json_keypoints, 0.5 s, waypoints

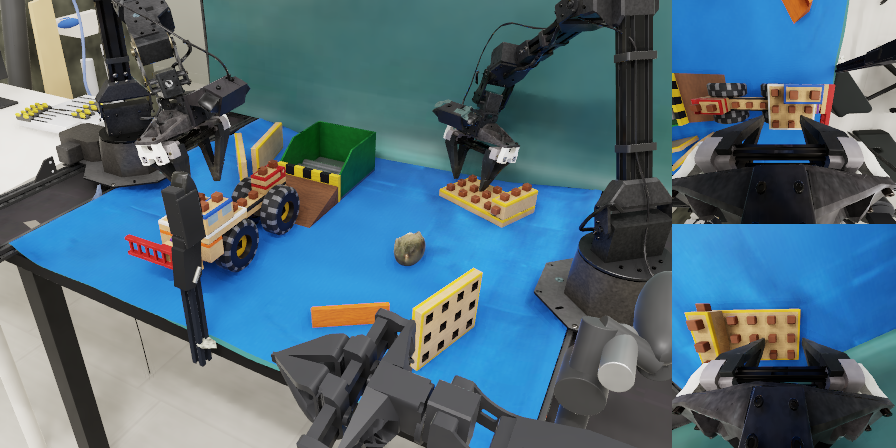R 264 -173 33, -22 11 -97, 41 91 1, 59. L -184 115 151, 3 -26 -97, -100 -2 -3, 59. Camera -777 -448 546, 75 42 -51, 49 -87 0
{"right": {"points": [290.2, -185.3, 149.0, 247.3, -208.7, 32.5, 279.7, -136.5, 33.0]}, "left": {"points": [-187.3, 145.4, 266.6, -223.4, 114.1, 149.6, -144.0, 115.5, 151.7]}}

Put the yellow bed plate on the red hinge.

{"right": {"points": [287.1, -185.4, 146.1, 243.3, -209.9, 30.1, 275.4, -136.9, 29.9]}, "left": {"points": [-187.1, 145.3, 266.7, -223.6, 114.1, 149.6, -143.5, 115.4, 151.7]}}
